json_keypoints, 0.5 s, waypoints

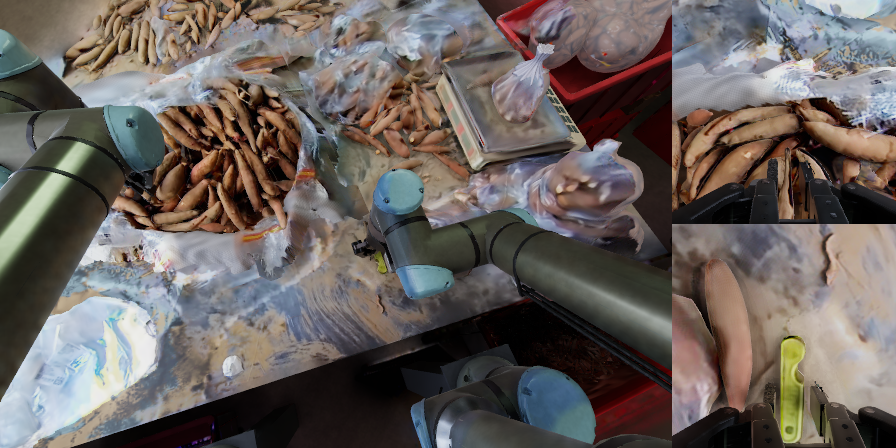R 362 -159 804, 1 1 -100, 1 100 1, 31. L 587 294 975, 0 0 -100, 36 93 0, 20. Camera 161 -3 1536, 38 -10 -92, -28 -96 -1
{"right": {"points": [361.5, -159.9, 923.7, 361.9, -184.5, 803.5, 362.4, -133.5, 803.8]}, "left": {"points": [586.9, 295.0, 1095.3, 594.5, 313.1, 975.2, 580.1, 275.9, 975.3]}}

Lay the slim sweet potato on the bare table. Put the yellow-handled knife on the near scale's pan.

{"right": {"points": [361.3, -160.1, 916.9, 361.5, -183.3, 796.8, 361.9, -135.4, 797.1]}, "left": {"points": [586.7, 293.8, 1081.7, 590.2, 303.2, 961.7, 583.0, 284.6, 961.7]}}
